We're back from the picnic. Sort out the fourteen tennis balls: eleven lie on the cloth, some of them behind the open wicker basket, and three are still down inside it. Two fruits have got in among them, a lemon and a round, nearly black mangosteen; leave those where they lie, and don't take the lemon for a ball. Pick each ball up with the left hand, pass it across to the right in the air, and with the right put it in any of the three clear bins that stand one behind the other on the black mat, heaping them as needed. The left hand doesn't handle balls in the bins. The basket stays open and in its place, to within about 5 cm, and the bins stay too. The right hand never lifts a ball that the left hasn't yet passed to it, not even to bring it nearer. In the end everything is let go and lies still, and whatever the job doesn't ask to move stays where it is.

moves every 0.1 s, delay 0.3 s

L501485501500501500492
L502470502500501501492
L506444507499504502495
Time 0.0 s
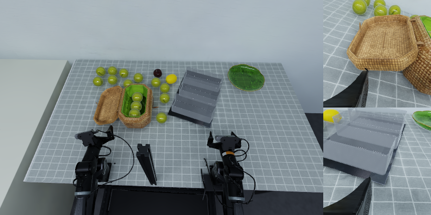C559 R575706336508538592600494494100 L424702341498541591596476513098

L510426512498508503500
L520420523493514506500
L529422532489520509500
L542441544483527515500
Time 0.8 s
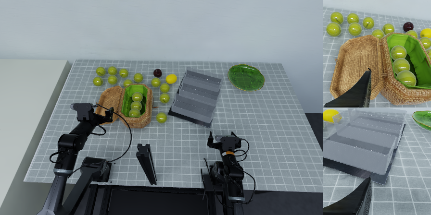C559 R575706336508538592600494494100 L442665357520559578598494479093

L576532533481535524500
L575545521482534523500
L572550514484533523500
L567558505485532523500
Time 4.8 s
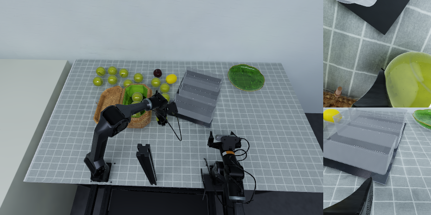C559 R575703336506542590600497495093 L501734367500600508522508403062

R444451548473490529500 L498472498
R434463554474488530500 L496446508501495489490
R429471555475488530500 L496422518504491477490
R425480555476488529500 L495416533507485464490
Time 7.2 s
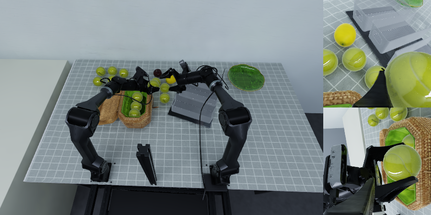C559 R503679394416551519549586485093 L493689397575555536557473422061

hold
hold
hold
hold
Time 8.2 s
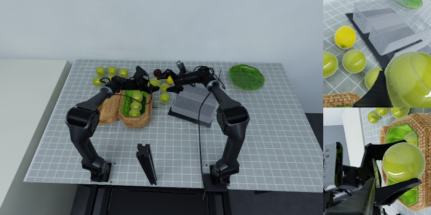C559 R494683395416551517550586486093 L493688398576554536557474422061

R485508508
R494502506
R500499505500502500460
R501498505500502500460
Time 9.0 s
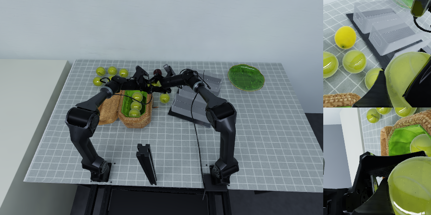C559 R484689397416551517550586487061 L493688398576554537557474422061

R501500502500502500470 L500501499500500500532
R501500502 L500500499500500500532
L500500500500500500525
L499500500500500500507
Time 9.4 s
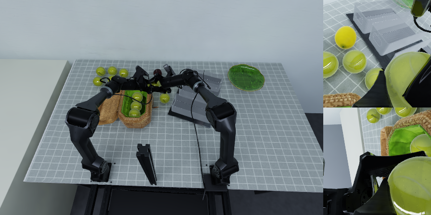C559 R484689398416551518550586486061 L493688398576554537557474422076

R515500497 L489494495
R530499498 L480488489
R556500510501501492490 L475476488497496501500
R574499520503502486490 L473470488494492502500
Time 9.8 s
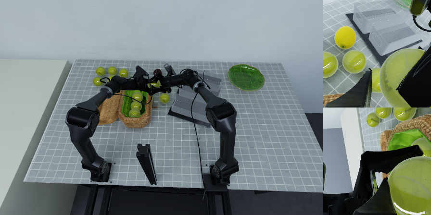C559 R486690398417552519550585485061 L493686397576553537557474422092

R586503528504504477490 L493481502491487504500
R591505533505505471490 L511492516490484504500
R591506536506507466490 L522510523489482505500
R592509538505508463490 L523525525489480506500
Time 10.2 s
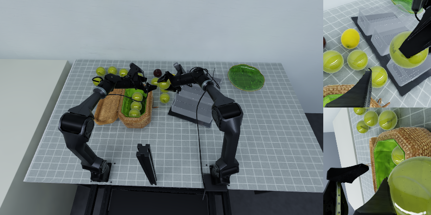C559 R509691405427564524562577484061 L488677396571557542564472429092

R592514539505509460490 L518534523489479506500
R594516540505510458490 L514534521490480506500
R595517540505511457490 L511531520491480505500
R596517540505512457490 L510529519492481505500
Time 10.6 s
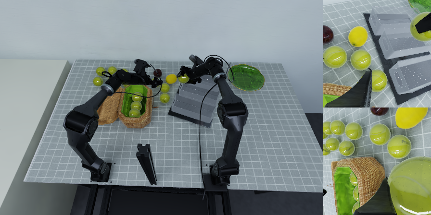C559 R534692415454583532583553482061 L495681402560565547577469444092

R594519540505512457490 L509530517492481505500
R593520539505511458490 L509532516492481506500
R576521530504509466490 L509536517491479507491
R559521522503508473490 L509540516489477507491
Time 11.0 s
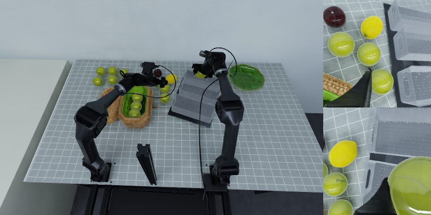C559 R564699428499592539596512474061 L500690407545573551589470465092

R536512513503505484490 L508549517487472509495
R519502509503503491490 L507557518485468510500
R510495505503501496490 L503553517486471510500
R507495503502501497490 L498547514488475509500
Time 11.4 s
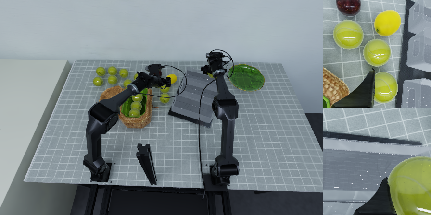C559 R584708436531587539593481468061 L506703413524582551597474496084

R507495502502501497490 L495530508493485506500
R507495502502501498490 L493515504497492504500
R505496502 L494506502499497503500
R504497501 L496503502
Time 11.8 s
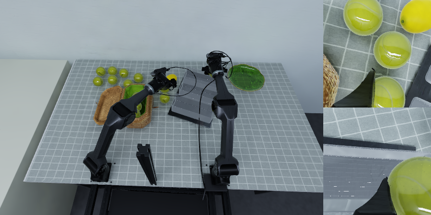C559 R585708436533586540592480467061 L507717417506589545596483523084

R503498500 L496504502
R502498500 L495506501500500503500
L496506501
L497504500
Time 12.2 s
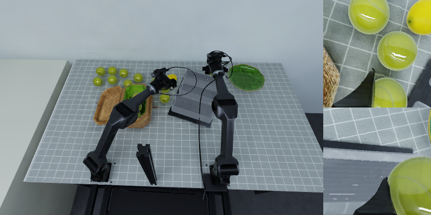C559 R586707437534585540592479466061 L507717417505589545596483524084

L498504500
L499504499
L499503500
hold
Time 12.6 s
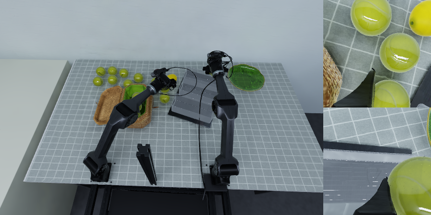C559 R586707437534585540592479466061 L506717417503589545596485523084

hold
hold
hold
R500510498498501500490 L499501510500500500508
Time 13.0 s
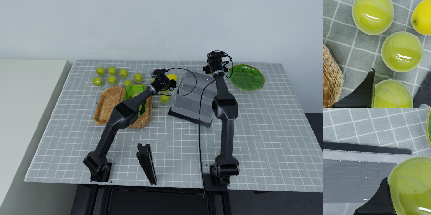C559 R586707437534585541592479466061 L506718417503589545596485524084

R502520497497501500490 L497502520500500500508
R503534497496501501490 L499517525500500500505
R504544498496501501490 L499532524
R504540499497501501490 L500536518
R503535500 L502533511
R502528500 L504521507
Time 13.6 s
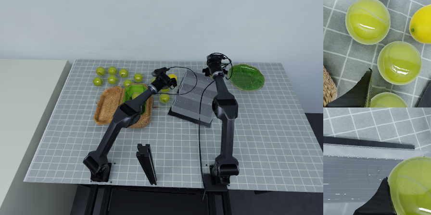C559 R587714436534586538592479466061 L507723424503589546596485523091

R502523500 L504511507
R501516500 L503502505
R501511500 L502497503
R501508499499500500518 L501495502
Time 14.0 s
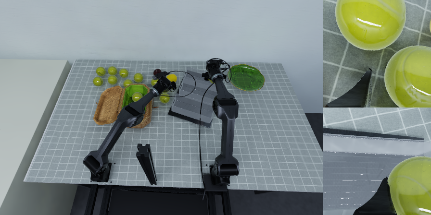C559 R588723435533587537592480466061 L507735426501590544596487524091

R501507499499500500518 L501495502
R501507499499500500515 L501496502500500498460
R500507498 L501495502500500498460
R500506498 L501496502500500499460
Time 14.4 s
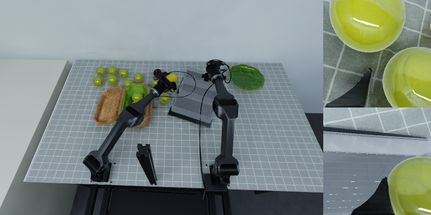C559 R588724436533587537592480466076 L507735427501590545596487524091

R500505498 L500498500500500499469
R500504499 L499499499500500500470
R500504499 L499499499500500500470
R500503499 L498486497
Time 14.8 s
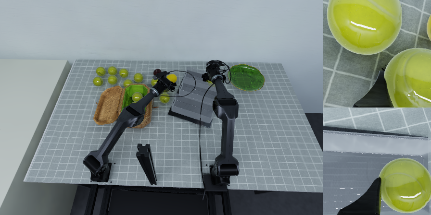C559 R588724436533587537592480465078 L508735427503589545596485523060

R500503499 L496473493
R500503499 L494456488
R500502499 L492443485
R499488499 L493446483504506498490
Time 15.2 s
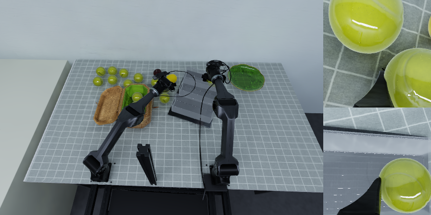C559 R588725436533587537592480466078 L507733426502590544596486523060

R498473499 L493455482506513497490
R479456490498499505500 L494462480510521495490
R460441483499497512500 L494464481513526493490
R437440472499494522514 L494466482515528491490
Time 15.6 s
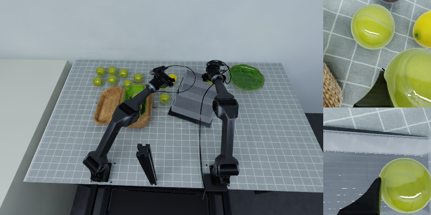C559 R588722435534587535591479465078 L504715420507588546597484515060

R419441465500492529514 L495467483516528491490
R411450460499490534507 L496472485515524492490
R408458456497489537500 L497476487513521493490
R408463454496488541500 L497480489512518494490
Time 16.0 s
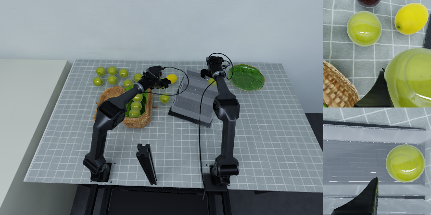C559 R575707428518592535594494467091 L501706414527582550596476487060

R407463453496488543500 L497481489511517495490
R407461454497488544500 L497483490510516495490
R407459455498489545500 L496483490510515495490
R408459456499489544500 L496483489510515495490
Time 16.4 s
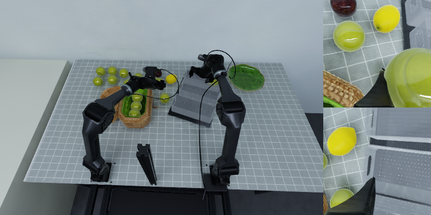C559 R546697414475592530591533475091 L499701409545574549588471463060

R410458456499490544500 L495483487510516495490
R425463464500492536500 L494482483510519494490
R440467471501493529500 L494482479511521494490
R464474484502496518500 L494482478511522494490
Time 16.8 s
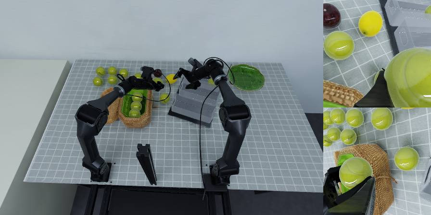C559 R514686399429568521565574481091 L497695405560565547577471443060

R482480493503498510500 L495482478510521494490
R492484497503499505500 L498488483506515495490
R495486498503499503500 L501493488503508497490
R495487498503500503500 L502497493500503498490
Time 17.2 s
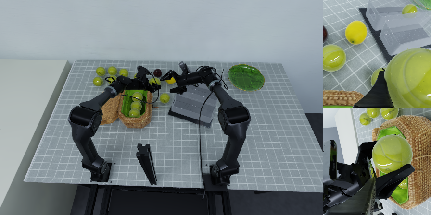C559 R503682394418554517552584483091 L494690401572557540562473427060

R495487498503500503500 L502498495
R496489499503500503500 L502498495
R497494499 L501498495
R498498499 L501498496
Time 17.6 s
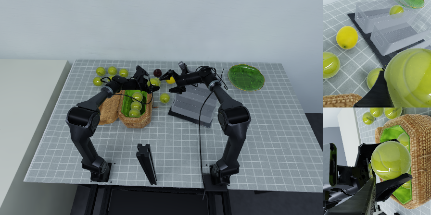C559 R503680394417553518551585484091 L493689399575555537557475422060

L501498498
hold
hold
hold
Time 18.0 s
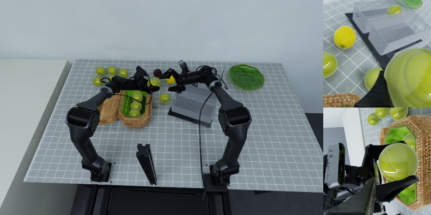C559 R502679394416551519549586485091 L494688398576554536556473422060

R488502504
R476505507
R462513511
R455521513
R461522512
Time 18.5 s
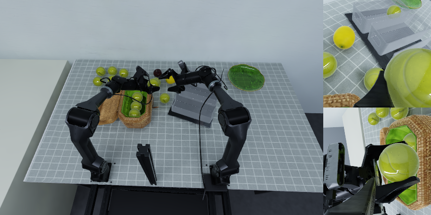C559 R499679394416551519549586486091 L494688397576554536556473422060

R470518510
R484509508
R493503506
R498500505500501500460
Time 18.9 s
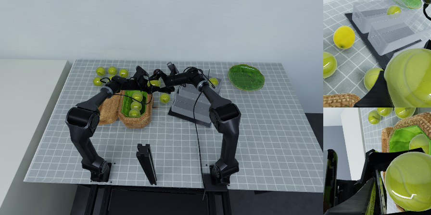C559 R485686397416552518550585486091 L494688397576554536556473422060

R499499504500501500460
R499499504499500500460
R499501503499500500468
R500500503499501500469
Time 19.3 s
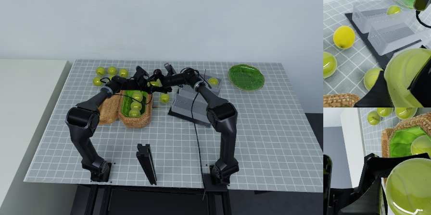C559 R484687398416552519550586486063 L494688397576554536556473422060

R501500502499501500469
L501500500501500500533
L500500500501500500533
L500500500500500500526
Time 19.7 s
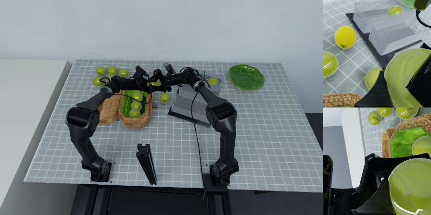C559 R484687398416552518550586486061 L493688398576554537557473422063

L500502500500500501507
R515499500 L490497494
R530499501 L479490489
R557502503501501491490 L490508492500505510500
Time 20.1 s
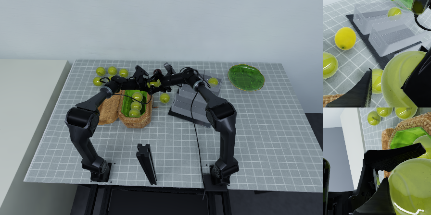C559 R484687398416552518549585484061 L493688398576553537557473422091

R578504505500503483490 L503531500499508519500
R591508506499504473490 L519547508498511528500
R597513506497506466490 L527554513498513533500
R599516507497507460490 L528554516499513536500
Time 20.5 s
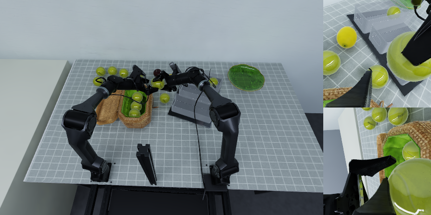C559 R502688401423560521558580484061 L492690396572561533554480419091

R600516508497508456490 L526554516499514537500
R601517509498510454490 L519548512499512532500
R601518510499511452490 L513543510499509527500
R599524510499511453490 L505528507499505517500
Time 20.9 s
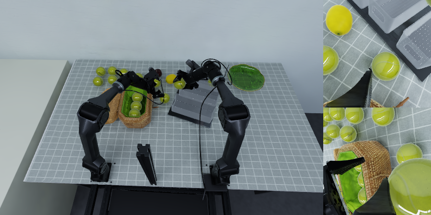C559 R530693403452585522582552477061 L501704399552582524545497411091

R598527510498510453490 L501515506500501509500
R579529507496509461490 L498506504500500504500
R560530504495508469490 L498503504
R535521499495505482490 L499503503
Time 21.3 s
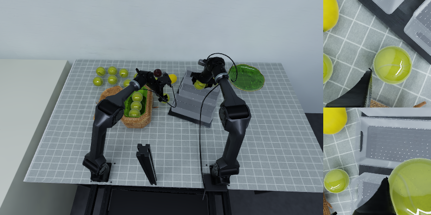C559 R561699406503597524595505468061 L505715400535592518536504407091

R518513496497503491490 L499504503
R508505496498501496490 L499503502
R504503496 L500502501
R503502497
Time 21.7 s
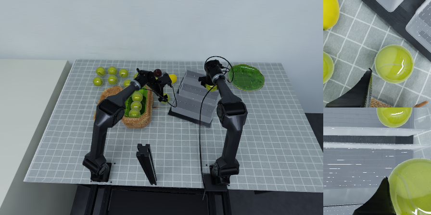C559 R576706407528594519591481463061 L504715400534592518537505407091

R504502497
R503502497
R502502497
R501501498
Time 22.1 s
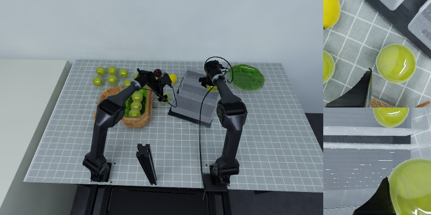C559 R576707407529594519590479463061 L504716401533593519537506407091

hold
hold
hold
R501509501 L501509503
